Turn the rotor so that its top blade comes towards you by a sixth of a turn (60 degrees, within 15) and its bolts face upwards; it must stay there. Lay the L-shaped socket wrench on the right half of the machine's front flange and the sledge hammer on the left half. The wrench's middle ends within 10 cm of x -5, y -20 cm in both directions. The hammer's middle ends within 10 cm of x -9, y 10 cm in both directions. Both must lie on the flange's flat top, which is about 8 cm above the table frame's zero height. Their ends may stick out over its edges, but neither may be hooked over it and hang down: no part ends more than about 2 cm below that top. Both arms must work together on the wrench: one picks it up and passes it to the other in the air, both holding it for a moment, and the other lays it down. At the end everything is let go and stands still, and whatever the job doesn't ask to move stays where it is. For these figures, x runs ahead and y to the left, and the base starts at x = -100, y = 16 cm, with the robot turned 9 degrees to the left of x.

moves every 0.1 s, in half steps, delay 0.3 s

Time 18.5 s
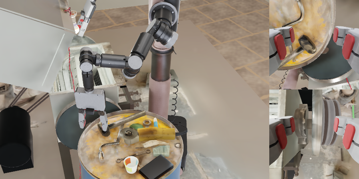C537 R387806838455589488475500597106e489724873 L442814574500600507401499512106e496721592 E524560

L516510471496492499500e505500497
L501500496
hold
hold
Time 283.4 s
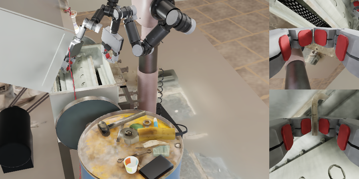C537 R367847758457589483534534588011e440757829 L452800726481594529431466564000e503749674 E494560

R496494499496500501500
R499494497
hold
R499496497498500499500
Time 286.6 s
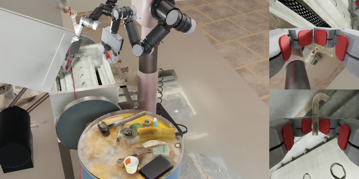C537 R366845757461590478537537585011e437757832 L452800726481594529431466564000e503749674 E494560

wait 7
R503500499
R504502499499500502500
R504502501
R506502500499500502500
R503498499
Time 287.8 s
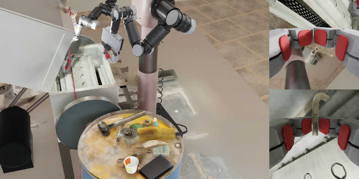C537 R366845757462590478537536585011e436755831 L452800726481594529431466564000e503749674 E494560

R501494498496500499500
R499492497494502498500
R498494499494502498500
R501496498
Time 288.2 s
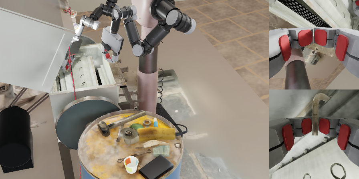C537 R366844758460589478537538585012e438757833 L452800726481594529431466564000e503749674 E494560

hold
hold
hold
hold
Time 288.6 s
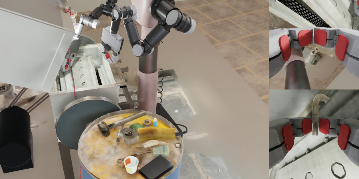C537 R365843758461589475538540583012e437758835 L451800726481594529431466565000e503749674 E494560

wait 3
R498500499
R496502499
R496504499
hold
R498502499
R496504499
R496504501
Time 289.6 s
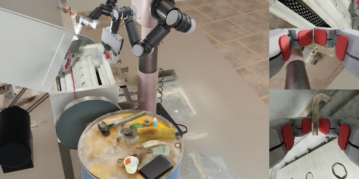C537 R365844757461589475538540583011e437758835 L451800726481594529431466565000e503749674 E494560

hold
R497502501
R498504499
R498504499
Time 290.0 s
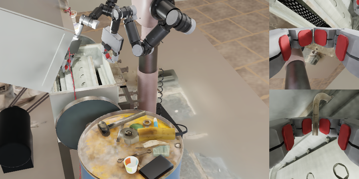C537 R365844757461588474538541583011e437758834 L451800726481594529431466565000e503749674 E494560

R497504501
hold
hold
hold
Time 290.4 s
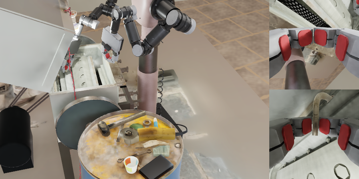C537 R365844756461588474538541583011e437758834 L452800726481594529431466564000e503749674 E494560

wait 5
R499500502495506503500
R497498501492510504500
R496500505493512502500
R494498504493514502500
R492496504493514502500
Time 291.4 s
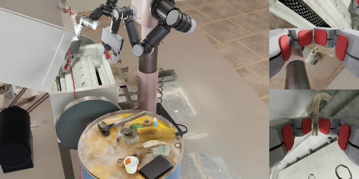C537 R364844756459587473539543581011e438759835 L452800726481594529431466564000e504749674 E494560

R492496504493514502500
R493498502494512500500
R496498501496508501500
R495498503496508501500
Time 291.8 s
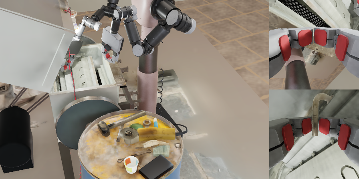C537 R363843756455585473547548574011e441762836 L452800726481594529431466564000e504749674 E494560

R497500501496508501500
R497500503497508501500
R497500503498506499500
R496498501496506499500
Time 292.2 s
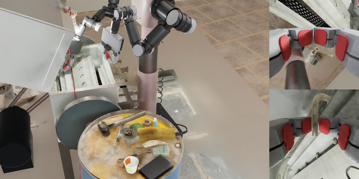C537 R362843757453584473551551569011e442763836 L452800726481594529431466564000e504749674 E494560

R496498501496508501500
R497500501497506501500
R497500501498506499500
R495500503496508499500
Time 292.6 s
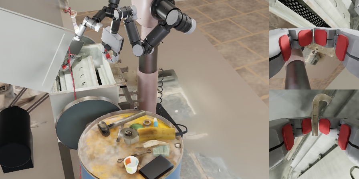C537 R361842757451583473554553565011e443763835 L452800726481594529431466564000e504749674 E494560

R496500501496508501500
R497500501497506501500
R497500503497506501500
hold
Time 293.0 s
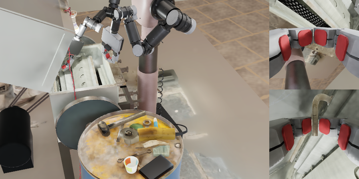C537 R360842757449582474558555560011e444764835 L452800726481594529431466564000e504749674 E494560

hold
hold
hold
hold
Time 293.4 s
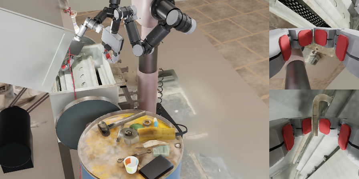C537 R359841757448581474559556557011e445764835 L452800726481594529431466564000e504749674 E494560

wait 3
R496498499496506499500
R492496499494512500500
R491494501494516500500
R491494501492516497500
R496496501494510498500
R495498503496508501500
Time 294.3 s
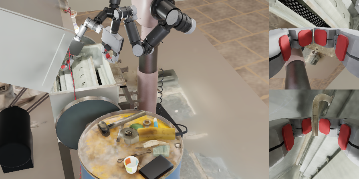C537 R358841757447581475562558553011e446764834 L452800726481594529431466564000e504749674 E494560

R494498500496512501500e492494499
R494498500496510499500e488492498
R491496501496508501500
R493496502496510501500
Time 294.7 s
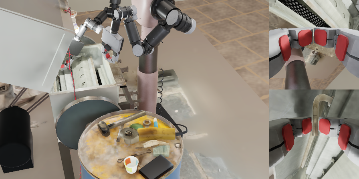C537 R357840758445580476567559544011e446764833 L452800726481594529431466564000e504749674 E494560

R496498501496508501500
R496498501494508500500
R497498501496508499500
R497498501496508499500e489496503
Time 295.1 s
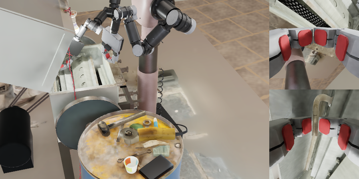C537 R355839758443579478571561536011e445763832 L452800726481594529431466564000e504749674 E494560

R496498501496506501500e487498508
R495498503497506501500
R495498503496506499500
hold
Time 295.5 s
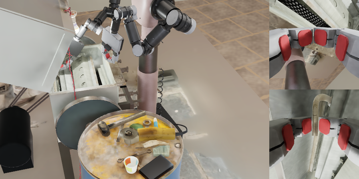C537 R355839758442579479573561530012e445762832 L452800726481594529431466564000e504749674 E494560

R497500501498506499500
R496498501496508501500
R496498499496506501500
R497500501498506499500
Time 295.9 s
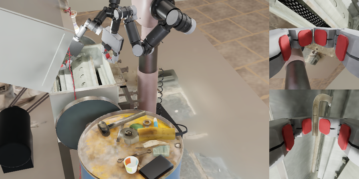C537 R354839759442579480574562526011e444762832 L452800726481594529431466564000e504749674 E494560

R497498501498506499500e489494501
R498498499496504499500e487496506
R496498501
hold
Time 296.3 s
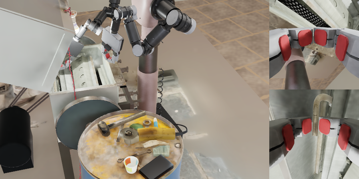C537 R353839759441578481575562520011e445762831 L452800726481594529431466564000e504749674 E494560

hold
hold
hold
hold
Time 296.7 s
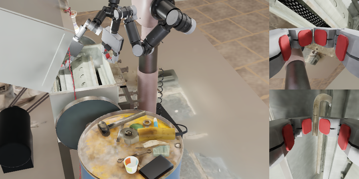C537 R353839759441578481576562519011e443761832 L452800726481594529431466564000e504749674 E494560

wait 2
R501496498
R499492497497502501500
R499492497496502501500
R499494497496502499500
R499492496
R499490496496500499500
R499494497e491500508
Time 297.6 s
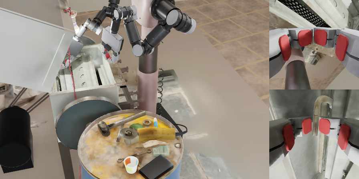C537 R352837758440578480576563517011e443762832 L452800726481594529431466564000e504749674 E494560

hold
hold
hold
hold
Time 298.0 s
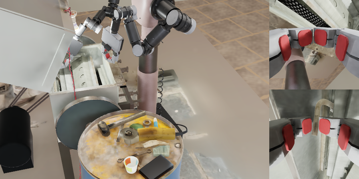C537 R352836758441578478577562514011e443762833 L452800726481594529431466564000e504749674 E494560

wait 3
R505500497502492501500
R509502497504486501500
R509502497504484501500
R511502497504484501500
R506502500501492503500
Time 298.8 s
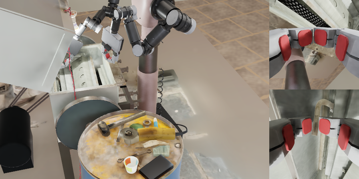C537 R353835758441578477576563518011e442762834 L452800726481594529431466564000e504749674 E494560

R506502500502492501500
R509502499502490501500
R505500497502490501500
R507502498503490499500
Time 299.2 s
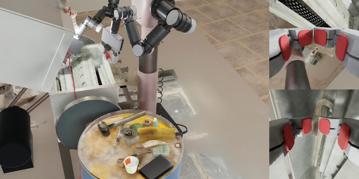C537 R354835757443577473573563527011e442764838 L452800726481594529431466564000e504749674 E494560

R504500499502492501500
R504502499502492501500
R504502499502492501500
R504502499502494501500
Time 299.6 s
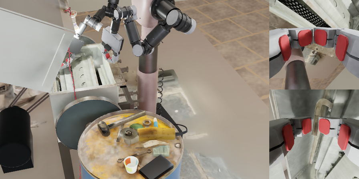C537 R356836757445578470570563533011e441764841 L452800726481594529431466564000e504749674 E494560

R504502499502492501500
R504502499502492501500
R504502499502494501500
R504500499504494501500
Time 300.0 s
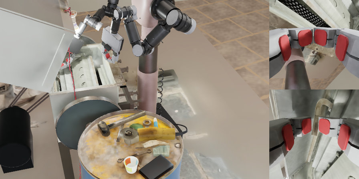C537 R357836756446578468568563538012e440764842 L452800726481594529431466564000e504749674 E494560

R504502499504492501500
R505502497502492501500
R504502501502494501500
R504502501503494499500
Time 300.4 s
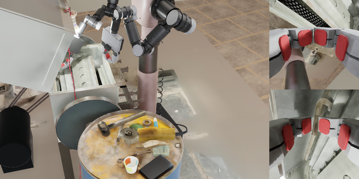C537 R358836756447578466566562542011e440764844 L452800726481594529431466564000e504749674 E494560

R503500499503494499500
hold
hold
hold
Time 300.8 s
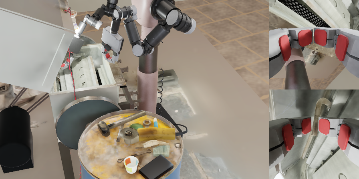C537 R359837756450579465563561547011e439764845 L452800726481594529431466564000e504749674 E494560

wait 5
R504502499504492501500
R511504499506484502500
R509504499506482500500
R508504501506484500500
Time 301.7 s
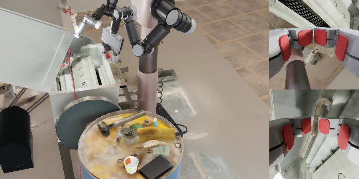C537 R359837756450579465562561549011e438764846 L452800726481594529431466564000e504749674 E494560

R502500501504492501500
R504502501504490501500
R509502499506486500500e498498499
R504502501506492500500e503500492
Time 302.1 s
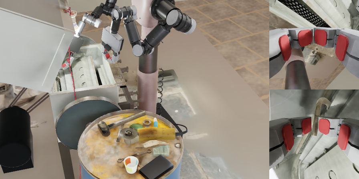C537 R361838755454581462556559558011e436763848 L452800726481594529431466564000e504749674 E494560

R503500497504492501500
R505502497504488501500
R504502499504490499500
R504502501504492499500
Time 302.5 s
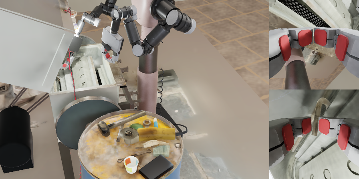C537 R363838755457582462551557565011e435762848 L452800726481594529431466564000e504749674 E494560

R504500501504492499500
R504502499504490499500
R503500499504492501500e503500492
R502500501504494501500e505502491
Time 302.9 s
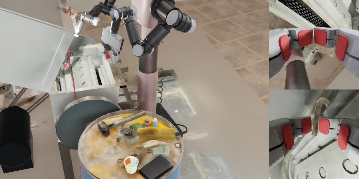C537 R364839755460583461546555570011e433761848 L452800726481594529431466564000e504749674 E494560

R504502499504492499500
R503502499504492499500
R503502499504492501500
R504502501504492501500
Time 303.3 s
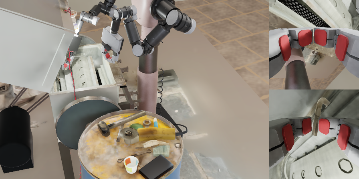C537 R365839755463584462541552575011e433760848 L452800726481594529431466564000e504749674 E494560

R504502501506492500500
R503500499506492500500
R501500498504492501500
Re504502495
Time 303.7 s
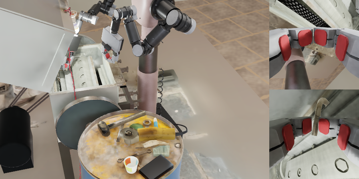C537 R366839755464585462536550579011e431758847 L452800726481594529431466564000e504749674 E494560

Re506504494
hold
hold
hold
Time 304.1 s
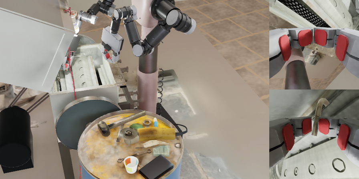C537 R366840755466586463532548582011e430757846 L452800726481594529431466564000e504749674 E494560

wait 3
R500500500500500500509
R501502498500500500509
R499504497499502497507
R499504497497504495508
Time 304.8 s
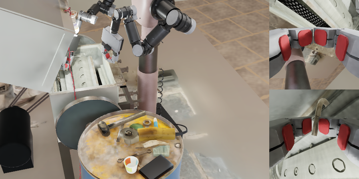C537 R366840755466586463532548582011e431757846 L452800726481594529431466564000e504749674 E494560

R499506497497506497505
R499506497499506497505
R501506498499504496500
R501504498497504497500
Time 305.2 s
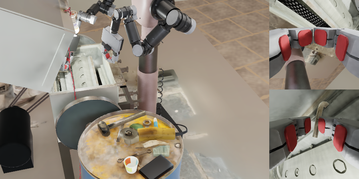C537 R365840755466587463534548581026e430757845 L452800726481594529431466564000e503749674 E494560

hold
R500504500499504497500
R498504499
R499504497499504497500
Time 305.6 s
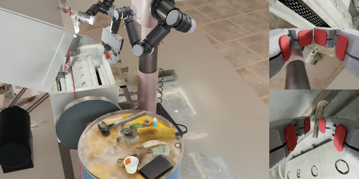C537 R365841755467587463538548579027e431757845 L452800726481594529431466564000e503749674 E494560

R499504497497504497500
R501504498499504497500
R500504500499504497500
R499504497497504497500
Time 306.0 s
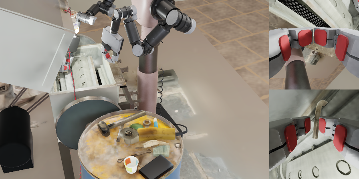C537 R365842755468587463541548578027e431757844 L452800726481594529431466564000e503749674 E494560

R498506499499504497500
R501506498499504497500
R501502498
hold
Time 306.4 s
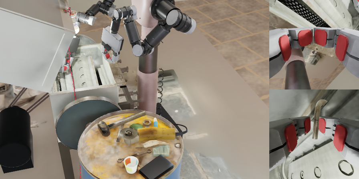C537 R365843754468587462543549576026e431757844 L452800726481594529431466564000e503749674 E494560

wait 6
R500502500
R499504502
R499504502501500498500
R499506502
hold
